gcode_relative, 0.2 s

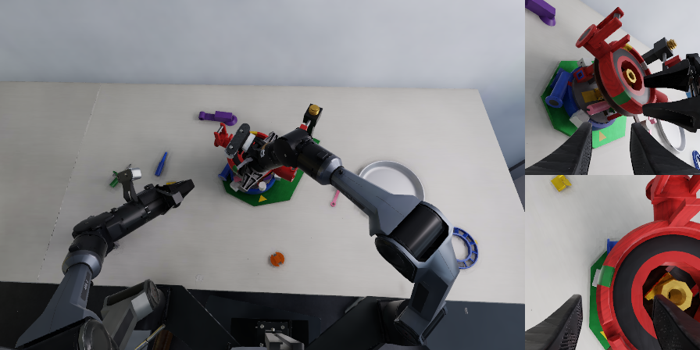R 333 83 168, 22 47 -86, 91 -42 1, 51. L 258 224 198, 69 -59 -42, -17 -70 69, 27. Camera -17 24 871, 42 2 -91, 5 -100 0

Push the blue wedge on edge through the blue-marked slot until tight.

T1 G91 G1 X0.7 Y1.1 Z2.0 A0.1 B-0.1 C0.0 S51.2
T2 G91 G1 X0.0 Y0.0 Z0.0 A0.0 B0.0 C0.0 S26.8
